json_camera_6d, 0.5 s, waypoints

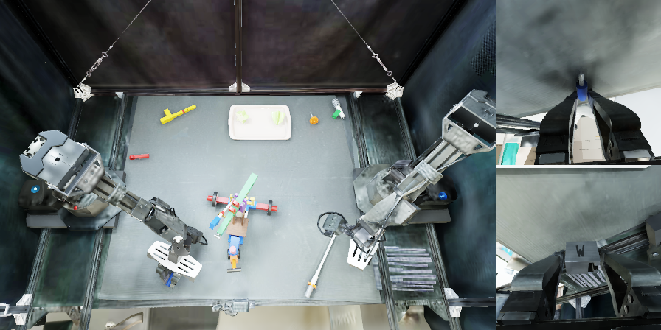R 336 252 898, 21 51 84, 49 -80 36, 37. L -228 340 898, -23 76 60, 90 41 -17, 12. Camera 974, 2 -41 -91
{"right": {"position": [0.336, 0.252, 0.898], "rotation": [-0.850, -0.332, 0.409, 0.485, -0.796, 0.362], "gripper": 0.037}, "left": {"position": [-0.228, 0.340, 0.898], "rotation": [0.378, -0.500, 0.779, 0.896, 0.410, -0.172], "gripper": 0.012}}

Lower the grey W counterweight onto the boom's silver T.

{"right": {"position": [0.297, 0.222, 0.863], "rotation": [-0.937, -0.334, 0.099, 0.348, -0.884, 0.312], "gripper": 0.000}, "left": {"position": [-0.228, 0.340, 0.898], "rotation": [0.378, -0.500, 0.779, 0.896, 0.409, -0.172], "gripper": 0.000}}
